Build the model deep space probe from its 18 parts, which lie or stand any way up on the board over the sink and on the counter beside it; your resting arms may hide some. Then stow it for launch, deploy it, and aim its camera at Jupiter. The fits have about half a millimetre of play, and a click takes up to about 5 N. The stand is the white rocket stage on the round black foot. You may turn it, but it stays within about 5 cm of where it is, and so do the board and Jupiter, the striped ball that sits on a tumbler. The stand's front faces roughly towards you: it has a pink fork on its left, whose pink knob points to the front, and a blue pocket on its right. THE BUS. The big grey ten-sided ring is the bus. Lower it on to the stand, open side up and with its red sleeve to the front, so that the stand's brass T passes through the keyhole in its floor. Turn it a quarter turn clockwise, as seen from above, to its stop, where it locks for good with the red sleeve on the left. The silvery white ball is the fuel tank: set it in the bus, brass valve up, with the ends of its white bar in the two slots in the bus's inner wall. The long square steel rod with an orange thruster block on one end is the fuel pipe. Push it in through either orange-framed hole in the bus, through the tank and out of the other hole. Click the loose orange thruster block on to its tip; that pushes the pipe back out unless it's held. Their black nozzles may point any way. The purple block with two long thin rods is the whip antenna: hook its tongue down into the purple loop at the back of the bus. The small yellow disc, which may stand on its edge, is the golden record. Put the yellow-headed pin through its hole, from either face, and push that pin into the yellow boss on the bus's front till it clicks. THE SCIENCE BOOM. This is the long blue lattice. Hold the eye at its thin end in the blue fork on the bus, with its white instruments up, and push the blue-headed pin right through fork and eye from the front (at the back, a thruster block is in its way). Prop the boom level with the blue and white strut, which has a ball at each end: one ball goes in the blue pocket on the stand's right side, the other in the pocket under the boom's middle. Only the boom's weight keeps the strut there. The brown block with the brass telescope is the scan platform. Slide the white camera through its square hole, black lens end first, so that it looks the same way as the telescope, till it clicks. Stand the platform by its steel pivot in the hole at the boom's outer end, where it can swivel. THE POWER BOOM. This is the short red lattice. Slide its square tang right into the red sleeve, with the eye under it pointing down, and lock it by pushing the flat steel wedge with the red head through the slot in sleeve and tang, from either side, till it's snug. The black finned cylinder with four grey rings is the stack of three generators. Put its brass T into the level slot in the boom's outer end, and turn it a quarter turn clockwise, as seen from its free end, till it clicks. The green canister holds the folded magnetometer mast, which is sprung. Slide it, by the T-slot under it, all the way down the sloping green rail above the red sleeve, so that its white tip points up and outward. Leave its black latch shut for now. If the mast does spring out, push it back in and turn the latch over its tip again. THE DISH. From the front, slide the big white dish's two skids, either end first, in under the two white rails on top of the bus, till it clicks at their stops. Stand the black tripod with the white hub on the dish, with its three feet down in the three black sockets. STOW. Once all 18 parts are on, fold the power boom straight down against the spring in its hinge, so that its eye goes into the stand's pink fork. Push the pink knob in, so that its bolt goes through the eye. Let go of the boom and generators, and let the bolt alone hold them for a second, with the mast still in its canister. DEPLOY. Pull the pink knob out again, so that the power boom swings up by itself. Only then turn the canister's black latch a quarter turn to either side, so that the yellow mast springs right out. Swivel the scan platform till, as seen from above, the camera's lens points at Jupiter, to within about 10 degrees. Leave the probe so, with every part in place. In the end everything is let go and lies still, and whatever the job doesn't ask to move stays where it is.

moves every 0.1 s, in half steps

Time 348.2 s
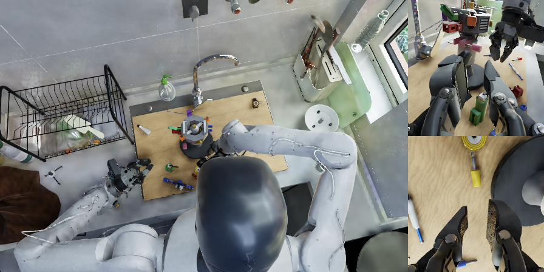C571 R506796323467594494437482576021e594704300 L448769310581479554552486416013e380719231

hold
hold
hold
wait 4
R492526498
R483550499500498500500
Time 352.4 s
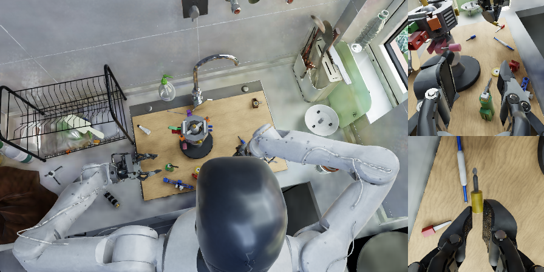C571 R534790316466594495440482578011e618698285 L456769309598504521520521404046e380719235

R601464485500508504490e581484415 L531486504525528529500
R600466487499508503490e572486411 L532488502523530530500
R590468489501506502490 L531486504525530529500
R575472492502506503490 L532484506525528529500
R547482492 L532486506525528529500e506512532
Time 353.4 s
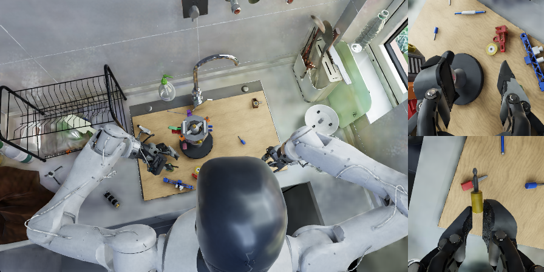C571 R558782312463593497444481581011e635695263 L470769311580558484450549428046e384725251

Re487466506 L531526500522530531500
Re484458508 L528528499522528529500
R506500501 L528530499522528529500
L528532499520528528500
L528534499519528531500
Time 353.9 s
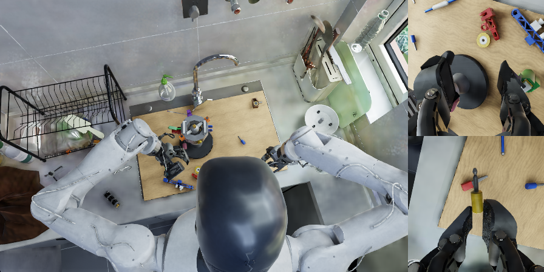C571 R558782312463593496444481581011e633690264 L477778311557580480423543453046e389717267

Re484466505 L526536500522528531500
Re478458506 L528536499522530531500
R506500501 L528538499523532533500
L527536498523532533500
L525536499521532534500
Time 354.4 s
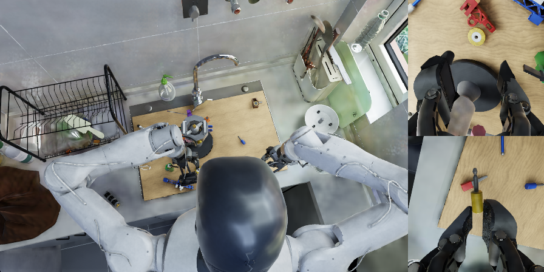C571 R558782312463593497444481581011e630684265 L485787312527595487405525483046e402704285

Re482468504 L525536499521530534500e592426570
Re475460506 L523536500522528531500
R506500499 L517530501519524526500
L514526496514520522500e585456535
L504514500508512514500e553470517
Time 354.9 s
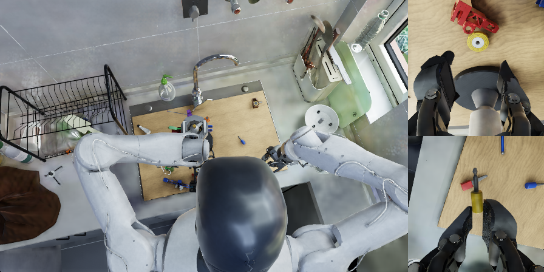C571 R558782313463593497444481581011e627680266 L490795312504600499400504505046e422691297

Re490486504 L499502503501504506500
Re490486504
hold
hold
hold
L499528498500492500500
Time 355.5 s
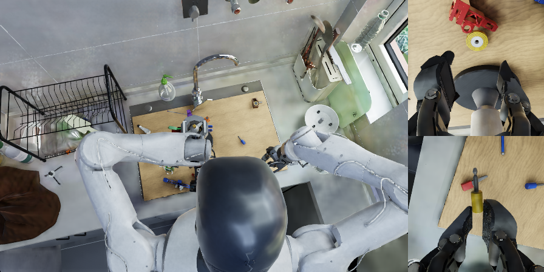C571 R558782312463593497444481581011e626678266 L490795313502600500400502505046e425690298

L501554497500486500500
L502562492498488501500e521530515
L503554493498494501500e532512513
L497538499
L496526500
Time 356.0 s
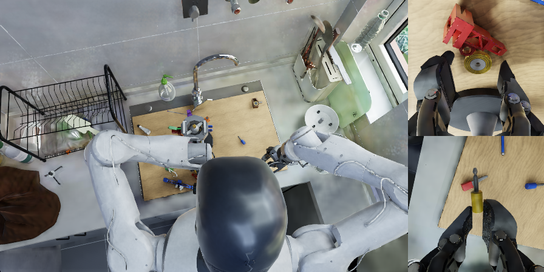C571 R558782312463593497444481581011e626678266 L490807312502600499400502498046e429696301

L499512498
L500506500e514488503
Le513486502
L498500504
hold
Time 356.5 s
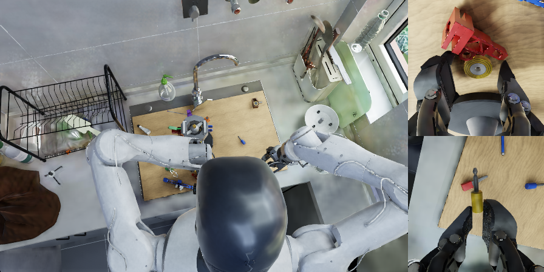C571 R558782312463593497444481581011e626678266 L490809312502600499400502499046e431695301

L498500501500500500460
L498500501500500500460
L497500499500500500468
L499500498500500500473
L499500498500500500473
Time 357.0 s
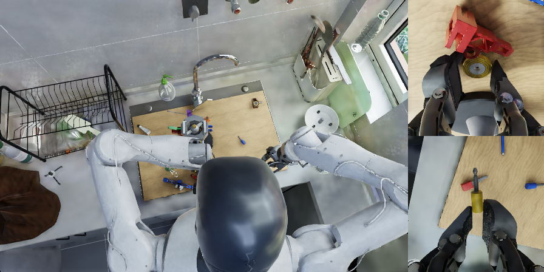C571 R558782312463593497444481581011e626678266 L490808312502600499400502498028e431694301

L499500498500500500473
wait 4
L500486500
L500474500
L504458502e514448492
L503448501e519434488
L499466506
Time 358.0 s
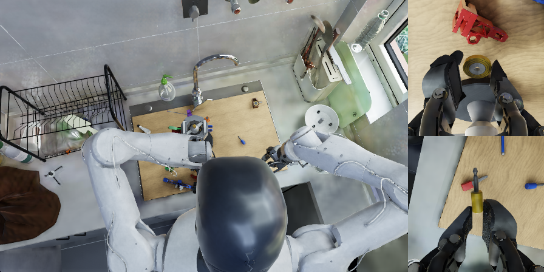C571 R558782312463593497444481581011e626678266 L490800312502600499400502498028e431686300

L499488503
L499500498
hold
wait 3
L505496490505506492490
L511492477509512485490
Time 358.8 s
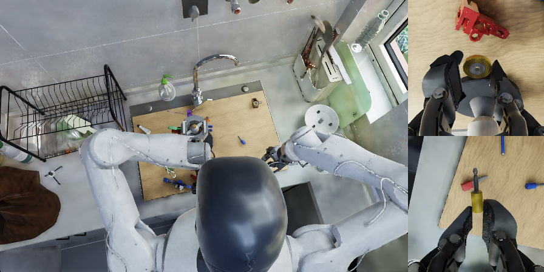C571 R558782312463593497444481581011e626679266 L491799311506600502400506501028e430684298

R497500518495504510490 L515486467515516479490e477472481
R494500536492506521490e493508519 L521482466518518475490e473470479
R497502560491508531490e495522529 L525476487517514478490
R498506569487508536490 L537476507517508478490
R496508578486510539490 L554470537520504478490
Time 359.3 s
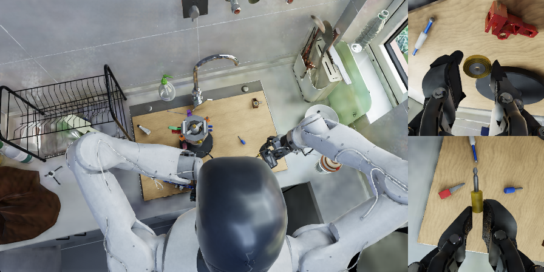C571 R555781324439579491454475585011e625684272 L499794309527595515404525515028e424681295

R493510580485510540490 L566466551520502478490
R494510579485510540490 L576462566521500477490
R494512579485510540490 L580460568521500477490
R494514567487508536490 L582458572523500476490
R492518556490506530490 L582458572523500476490e512532516
